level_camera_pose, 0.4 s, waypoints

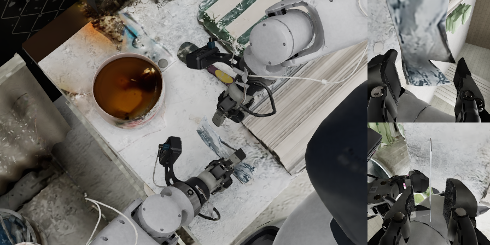R 81 1005 322, -37 87 -32, 64 49 59, 36. L 103 1058 239, 64 51 57, 38 -86 34, 63. Camera 1194, 0 96 30, 100 0 0
R520751331463587468564549559036 L526765310564551557538414534063

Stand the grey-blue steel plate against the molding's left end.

R516761325463587467564550559036 L525764310564550558537414534021
